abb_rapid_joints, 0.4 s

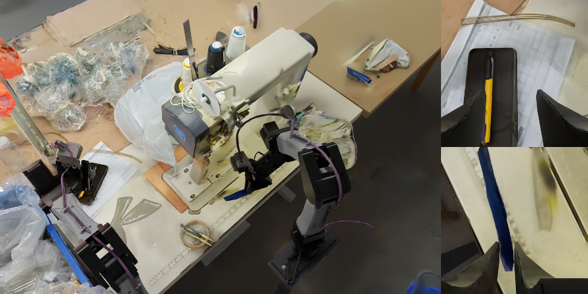R joints -21 91 50 -54 -48 -89, 251 -216 63, 21 71 -67, 92 -37 -10, 13. L joints 4 137 117 -23 50 34, 596 157 126, 53 -73 -43, -81 -59 1, 44. Camera -175 246 1255, 42 -35 -84, -63 -77 0
T_ROB_R: MoveAbsJ [-20.7,91.1,50.4,-54.4,-47.9,-88.6], vmax, fine, tool0;
T_ROB_R: g_MoveTo 12.8;
T_ROB_L: MoveAbsJ [4.4,137.0,117.2,-23.2,50.4,34.4], vmax, fine, tool0;
T_ROB_L: g_MoveTo 44.0;

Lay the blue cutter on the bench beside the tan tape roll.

T_ROB_R: MoveAbsJ [-17.2,93.8,46.9,-48.4,-50.1,-85.3], vmax, fine, tool0;
T_ROB_R: g_MoveTo 0.0;
T_ROB_L: g_MoveTo 44.2;
